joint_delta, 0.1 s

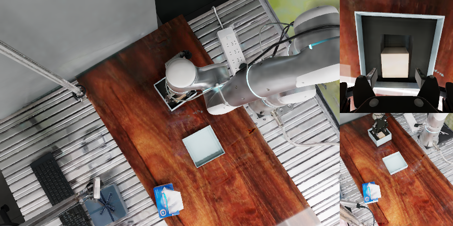R joints -16 -9 2 142 0 60 66, 353 -202 89, -1 0 -100, -99 -17 1, 70. Camera 488 -27 1503, -4 -8 -100, -88 47 0

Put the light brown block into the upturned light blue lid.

R500484499504501520498503
